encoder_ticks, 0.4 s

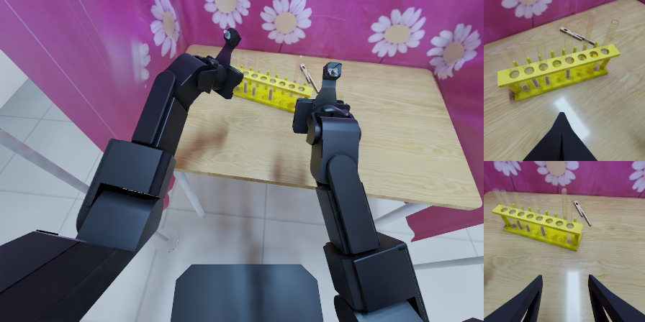R joints -9 -1 16 -108 7 -18 59, 587 -142 189, 86 -5 -51, -7 -100 0, 50. L joints 34 -3 -15 72 19 -28 -53, 703 34 170, 59 -54 -60, -68 -74 -1, 0. Torso joints 60. Base. Camera 218 24 566, 50 0 -86, 0 -100 0
1947,2041,2230,818,2131,1838,2715,50,2440,2010,1879,2867,2264,1728,1442,0,60,0,0,2048

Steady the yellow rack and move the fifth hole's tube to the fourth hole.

1947,2041,2230,818,2131,1838,2715,49,2439,2010,1879,2867,2264,1728,1442,0,60,19,7,2050
